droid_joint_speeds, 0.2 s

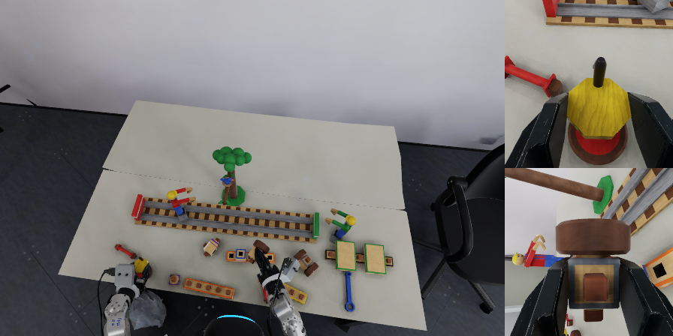R joints -10 -12 16 -40 93 13 -47, 293 -36 114, 85 44 -28, -11 -36 -93, 31. L joints 16 40 40 -21 -38 44 -19, 238 335 53, 86 1 -52, 2 -100 2, 43. Camera 49 -21 1073, 49 3 -87, 9 -100 1

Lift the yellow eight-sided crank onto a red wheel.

[-0.02, 0.01, 0.00, 0.01, 0.00, 0.00, -0.01, 1.00, 0.11, -0.05, 0.03, -0.02, 0.02, -0.09, -0.06, 1.00]
